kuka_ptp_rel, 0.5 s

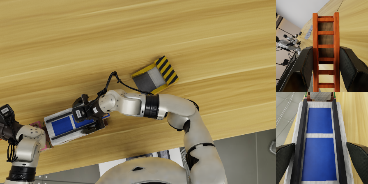R joints -58 -8 61 9 33 38 34, 220 161 163, -12 76 -64, 98 19 4, 79. L joints 2 64 -13 -12 -53 45 69, 263 424 204, 49 85 -19, 48 -45 -75, 31. Camera 126 -11 894, 19 -4 -98, -18 -98 0

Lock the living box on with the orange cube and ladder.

R: GRIP(80.1)
L: PTP_REL {A1 36.87, A2 11.98, A3 5.56, A4 -11.76, A5 17.51, A6 -20.10, A7 4.10}
L: GRIP(0.0)
